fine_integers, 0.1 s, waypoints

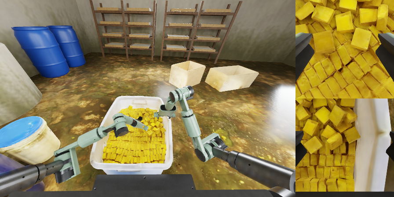R 623 -139 441, 41 -1 -91, -1 -100 1, 75. L 613 18 355, 45 -37 -81, -59 -80 4, 64. Base. Camera 102 -2 1027, 79 -2 -61, -1 -100 2
62263,-13857,44114,30654,-74,6531,7540,61261,1775,35545,26531,-8552,8431,6365,0,0,0

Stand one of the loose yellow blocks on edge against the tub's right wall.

62254,-13853,44101,30611,-17,6656,7540,60952,-576,30392,24269,-11441,8930,6404,-40,-13,1
